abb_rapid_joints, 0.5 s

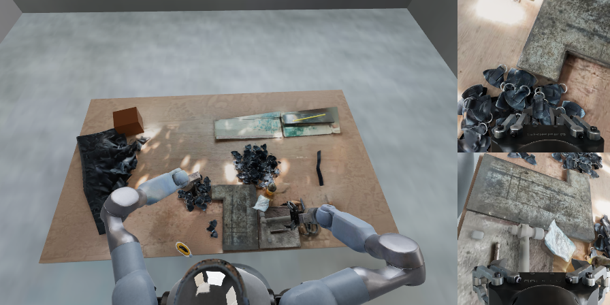R joints 34 18 -114 91 20 18 -18, 391 -323 140, 25 49 -84, 94 8 33, 102. L joints -20 -64 97 -63 -64 24 28, 549 136 73, 8 -25 -96, -94 -33 1, 28. Camera 63 -29 1414, 50 -1 -87, -2 -100 0
T_ROB_R: MoveAbsJ [33.8,18.3,-113.9,91.2,19.9,17.9,-17.9], vmax, fine, tool0;
T_ROB_R: g_MoveTo 102.3;
T_ROB_L: MoveAbsJ [-20.3,-63.5,97.2,-62.5,-64.2,24.2,27.8], vmax, fine, tool0;
T_ROB_L: g_MoveTo 28.3;

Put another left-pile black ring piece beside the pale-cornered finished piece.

T_ROB_R: MoveAbsJ [33.8,18.3,-113.9,91.3,19.9,17.9,-17.9], vmax, fine, tool0;
T_ROB_R: g_MoveTo 103.3;
T_ROB_L: MoveAbsJ [-15.7,-72.0,97.8,-43.5,-65.1,20.8,44.6], vmax, fine, tool0;
T_ROB_L: g_MoveTo 28.6;
